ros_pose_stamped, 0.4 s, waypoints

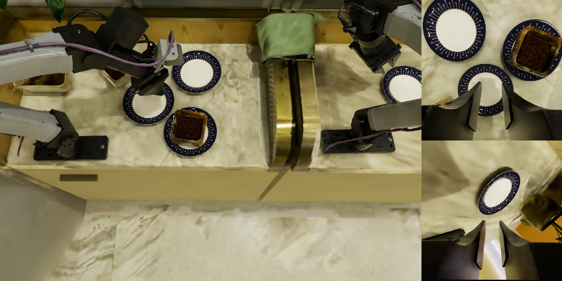R 181 -469 109, 19 -54 -82, 37 -73 57, 22. L 133 140 117, 9 -63 -77, -99 -15 1, 34. Camera -287 16 830, 35 -1 -94, -2 -100 0
right_pose: {position: {x: 0.1809, y: -0.4689, z: 0.1089}, orientation: {x: 0.930, y: 0.212, z: 0.034, w: 0.299}}
right_gripper: {position: 0.0223}
left_pose: {position: {x: 0.1333, y: 0.1399, z: 0.1169}, orientation: {x: 0.714, y: -0.612, z: 0.256, w: 0.223}}
left_gripper: {position: 0.0337}

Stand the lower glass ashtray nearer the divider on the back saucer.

right_pose: {position: {x: 0.1807, y: -0.4365, z: 0.1483}, orientation: {x: 0.912, y: 0.383, z: 0.061, w: 0.138}}
right_gripper: {position: 0.0296}
left_pose: {position: {x: 0.1707, y: 0.2062, z: 0.1011}, orientation: {x: 0.801, y: -0.498, z: 0.282, w: 0.174}}
left_gripper: {position: 0.0345}
